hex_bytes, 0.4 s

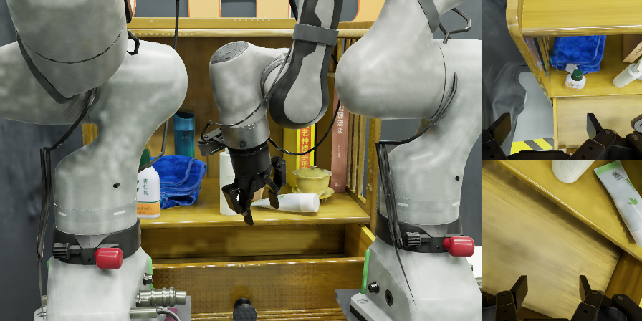R 42 362 1162, 18 92 34, 78 -34 52, 64. L -275 25 1143, -4 87 48, 100 2 4, 88. Camera 416, 0 22 98, 100 0 0

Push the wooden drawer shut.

68561D7467D275C9A9471800800800800800800000
